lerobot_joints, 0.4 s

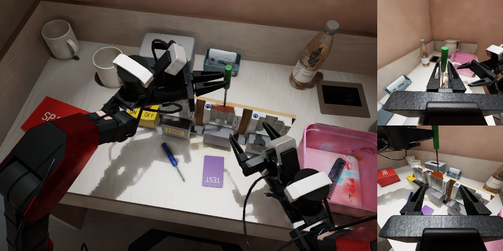R joints 34 107 -29 -73 2 0, 361 -79 158, 81 58 -5, 58 -81 0, 75. L joints -28 122 -74 -53 -44 -8, 424 2 245, 37 -93 6, -93 -38 -1, 14. Camera 46 -7 692, 49 10 -86, 21 -98 0
{"right_j1.pos": 33.6, "right_j2.pos": 106.8, "right_j3.pos": -29.3, "right_j4.pos": -72.9, "right_j5.pos": 1.7, "right_j6.pos": 0.2, "right_grip.pos": 75, "left_j1.pos": -28.5, "left_j2.pos": 121.7, "left_j3.pos": -74.1, "left_j4.pos": -53.2, "left_j5.pos": -43.8, "left_j6.pos": -8.3, "left_grip.pos": 14}

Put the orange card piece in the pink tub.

{"right_j1.pos": 50.8, "right_j2.pos": 121.3, "right_j3.pos": -50.1, "right_j4.pos": -67.5, "right_j5.pos": -42.8, "right_j6.pos": 2.2, "right_grip.pos": 76, "left_j1.pos": -28.6, "left_j2.pos": 121.3, "left_j3.pos": -74.2, "left_j4.pos": -52.8, "left_j5.pos": -43.5, "left_j6.pos": -8.2, "left_grip.pos": 0}
